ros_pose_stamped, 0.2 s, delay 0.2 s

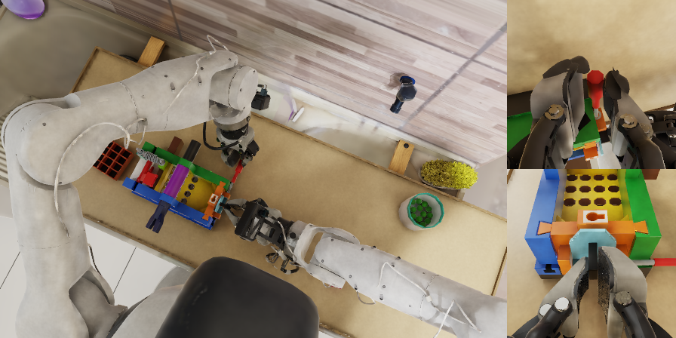R 281 100 80, 4 97 -25, 100 -4 1, 6. L 391 119 66, -28 -24 -93, -2 -97 25, 11. Camera 189 1 1060, 19 8 -98, 40 -91 0
right_pose: {position: {x: 0.2809, y: 0.0999, z: 0.0801}, orientation: {x: -0.567, y: -0.551, z: -0.444, w: 0.421}}
right_gripper: {position: 0.0064}
left_pose: {position: {x: 0.3912, y: 0.1190, z: 0.0658}, orientation: {x: 0.982, y: -0.026, z: -0.140, w: 0.125}}
left_gripper: {position: 0.0115}

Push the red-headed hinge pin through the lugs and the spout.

right_pose: {position: {x: 0.2806, y: 0.0999, z: 0.0802}, orientation: {x: -0.567, y: -0.551, z: -0.444, w: 0.421}}
right_gripper: {position: 0.0000}
left_pose: {position: {x: 0.3732, y: 0.1190, z: 0.0661}, orientation: {x: 0.980, y: -0.030, z: -0.145, w: 0.130}}
left_gripper: {position: 0.0000}
